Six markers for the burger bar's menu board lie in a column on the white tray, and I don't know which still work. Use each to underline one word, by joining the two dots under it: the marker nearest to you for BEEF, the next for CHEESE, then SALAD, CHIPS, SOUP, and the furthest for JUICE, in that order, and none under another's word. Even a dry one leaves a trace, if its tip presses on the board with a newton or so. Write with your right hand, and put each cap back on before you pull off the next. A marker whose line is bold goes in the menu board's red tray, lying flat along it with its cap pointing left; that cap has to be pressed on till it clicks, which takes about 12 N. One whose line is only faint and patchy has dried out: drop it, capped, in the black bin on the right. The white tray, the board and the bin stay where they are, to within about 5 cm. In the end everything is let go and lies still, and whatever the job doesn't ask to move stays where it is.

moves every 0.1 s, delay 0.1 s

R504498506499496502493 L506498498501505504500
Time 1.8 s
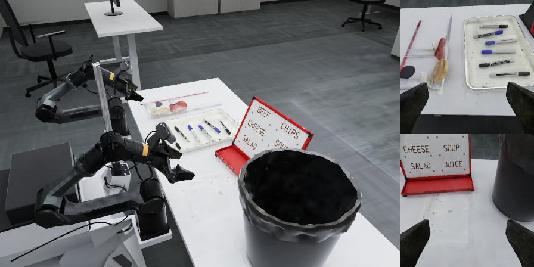C533 R489651438579554529536497407100 L435658574571563532536506407100

R509497512498492505493 L512496497502510509500
R515495523496486508486 L522495494504518515488
R519493532496481509489 L530492491505524518488
R520494540495479509484 L537494489506527518485
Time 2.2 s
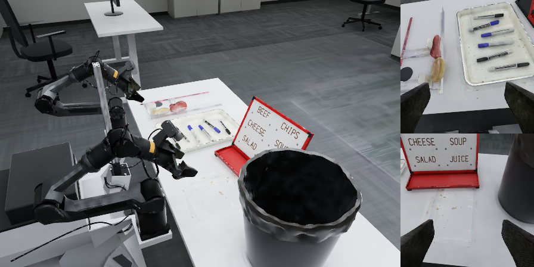C533 R492651442572561534545497411086 L438659573565572525524512404092

R520497544495479509489 L540496487506528518491
R518502548493479509484 L542501485506528517488
R514506552493478509489 L543505483506529517492
R509512555493479508484 L544511478505530517488
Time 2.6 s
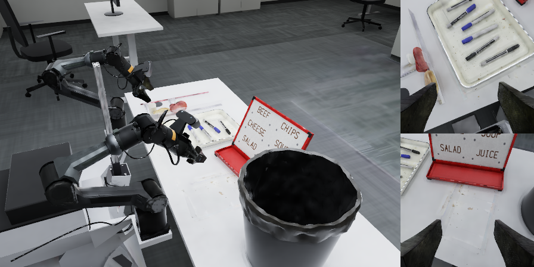C533 R497652456552572545566499425066 L450659569552585513490521403076

R507516555492480507488 L544516476505530517492
R502521556492481506484 L543522472504530516488
R498524557492480505489 L541526470504529516492
R494524550493483504488 L538532467503530516488
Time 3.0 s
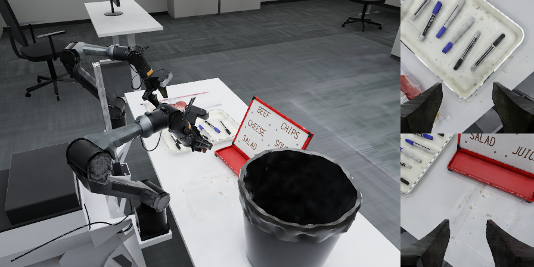C533 R499659473533582547581500442045 L463665561535594504454521414061

R492522542494485503493 L536536465503530516492
R492517532495489502494 L531544463503530516488
R493513525496491501500 L528546461502530515492
R495508518498494500500 L521544465502526513491
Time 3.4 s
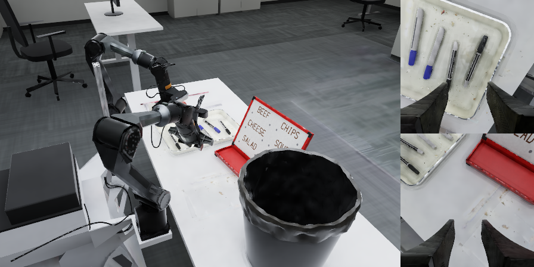C533 R496667485521587544590501456034 L473679551514599501425511435047

R497505513499496500500 L516539469501522511494
R500502508 L510530476500517508494
R501500506 L507524480500513506500
R502499505 L504516485500509503500
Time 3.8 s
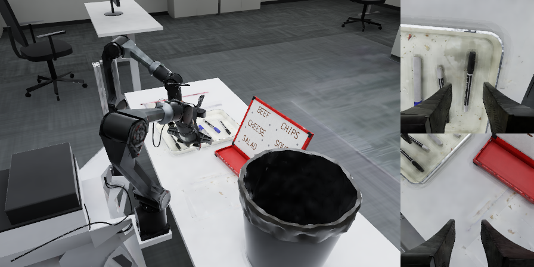C533 R495670488519588543591501459033 L477692543500600501411501455038

R501498504 L503511488499506502500
R501498504 L503506492499503501500
R501498504 L503503494
R501499503 L502501495
